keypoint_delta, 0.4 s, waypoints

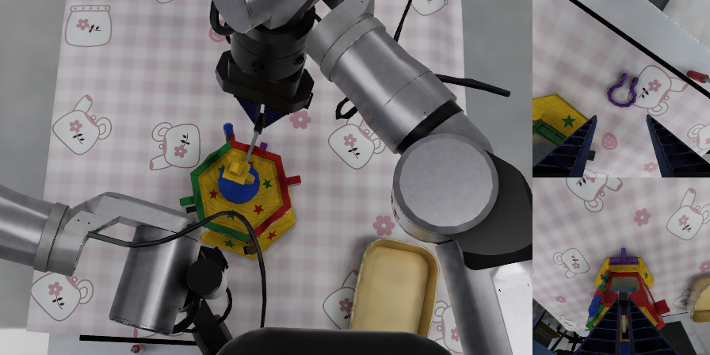R -7 803 256, -6 99 -14, 95 1 -32, 11. L -115 904 33, 0 100 -7, -86 -3 -50, 64. Camera 968, 0 98 21, 100 0 0

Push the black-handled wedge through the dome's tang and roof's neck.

R503500502511501498491500504 L499509496496501502506499502
